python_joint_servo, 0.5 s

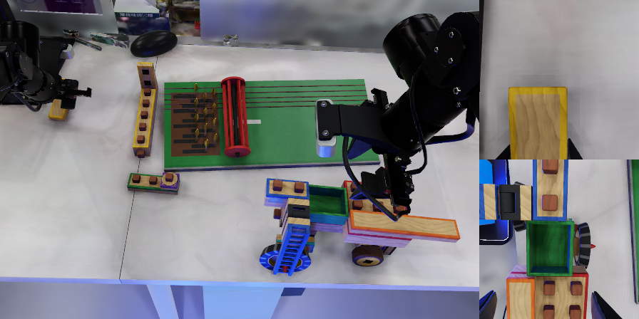R joints 17 105 117 -95 -15 -72, 316 -156 224, -1 28 -96, 100 0 -1, 64. L joints 10 139 118 -37 7 10, 586 394 17, 50 -2 -86, -3 -100 0, 31. Camera -10 8 700, 57 0 -82, 7 -100 5
right.servo_j([0.301, 1.830, 2.039, -1.663, -0.262, -1.250])
right.gripper.move(0.064)
left.servo_j([0.183, 2.422, 2.059, -0.641, 0.124, 0.182])
left.gripper.move(0.031)

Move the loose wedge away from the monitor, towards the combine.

right.gripper.move(0.065)
left.servo_j([0.184, 2.407, 2.083, -0.686, 0.125, 0.191])
left.gripper.move(0.000)
